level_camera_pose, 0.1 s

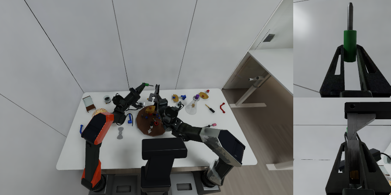R 51 558 441, -24 1 97, 0 100 -1, 14. L -29 562 536, 70 -34 63, 13 93 35, 16. Camera 831, -2 79 62, 100 2 0
R513639360476501597500600499014 L493640384570466563513593535016

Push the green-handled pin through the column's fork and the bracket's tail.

R513639360476501597500600499000 L495641384570467563512593535000
